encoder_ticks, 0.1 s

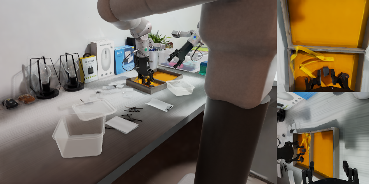R joints 4 70 -18 -96 112 51 -4, 416 -298 88, 39 57 -72, -1 -78 -62, 70. L joints -79 -3 100 -58 -37 55 -49, 437 -99 27, 0 -17 -99, -100 -3 1, 25. Camera -161 605 361, 62 -68 -39, -73 -68 0
2091,2839,1845,954,3326,2625,2001,70,1149,2018,3188,1392,1628,2676,1495,25

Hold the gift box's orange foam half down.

2101,2847,1825,963,3351,2630,1978,70,1149,2018,3188,1392,1628,2676,1495,25
